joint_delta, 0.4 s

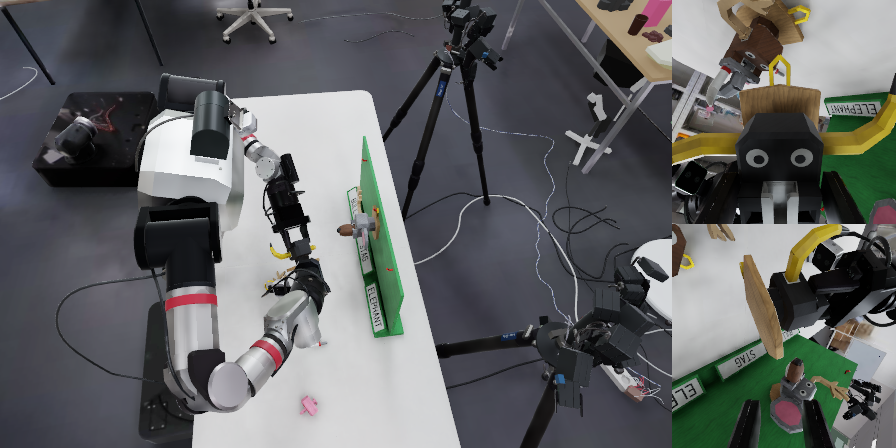R joints -12 -77 34 -126 70 -25 -89, 242 -125 249, 19 81 -56, -16 59 79, 28. L joints -9 45 -40 -118 74 27 -54, 201 9 189, 21 -86 -47, 83 41 -38, 56. Camera 231 -695 1285, 7 57 -82, 99 -13 0

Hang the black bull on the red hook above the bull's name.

R500500500500500500500501 L638485592521610448367459
